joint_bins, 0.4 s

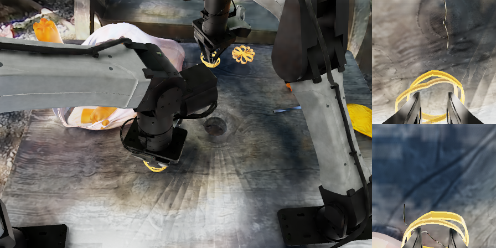R joints 24 144 135 -84 -1 88, 431 -113 60, -5 0 -100, -89 -44 4, 24. L joints -62 104 73 -62 1 -42, 143 34 64, -4 5 -100, -35 -94 -3, 25. Camera -76 8 566, 51 -7 -86, -8 -100 4

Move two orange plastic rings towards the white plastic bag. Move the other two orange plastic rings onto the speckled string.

128 129 130 128 128 131 68 127 130 130 129 128 125 67
